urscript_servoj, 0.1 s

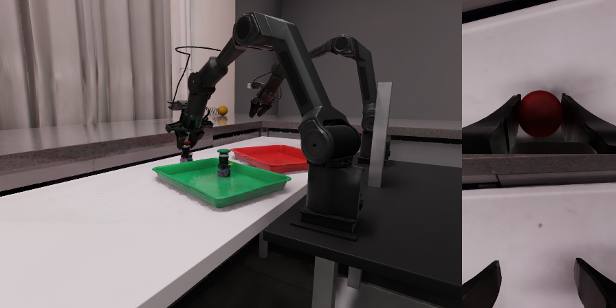R joints -5 107 -82 -1 37 1, 477 -324 155, 54 -4 -84, -6 -100 1, 65. L joints -20 123 -91 -2 31 0, 499 116 77, 48 -16 -86, -31 -95 1, 37. Camera -120 795 224, 53 -82 -19, -84 -55 1
servoj([-0.0903, 1.8601, -1.4292, -0.0215, 0.6460, 0.0221]) # right
rq_move(89) # right
servoj([-0.3554, 2.1540, -1.5945, -0.0350, 0.5335, 0.0040]) # left
rq_move(160) # left

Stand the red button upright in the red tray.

servoj([-0.0916, 1.8625, -1.4286, -0.0149, 0.6451, 0.0179]) # right
servoj([-0.3523, 2.0879, -1.6679, -0.0221, 0.6525, -0.0007]) # left
rq_move(255) # left
